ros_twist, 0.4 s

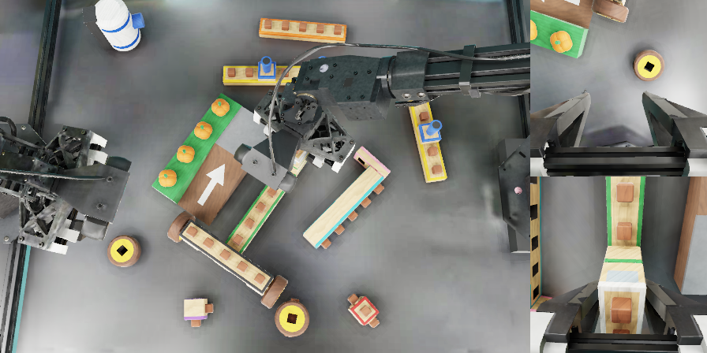R 63 -42 50, -10 4 -99, 54 84 -2, 31. L -54 237 155, -5 -20 -98, -97 23 0, 50. Camera -167 -22 774, 25 5 -97, 3 -100 -4

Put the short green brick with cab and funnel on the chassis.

right_twist: {linear: {x: -0.001, y: -0.001, z: -0.003}, angular: {x: -0.01, y: 0.00, z: 0.00}}
right_gripper: {position: 0.000}
left_twist: {linear: {x: 0.000, y: 0.000, z: 0.000}, angular: {x: 0.00, y: 0.00, z: 0.00}}
left_gripper: {position: 0.050}
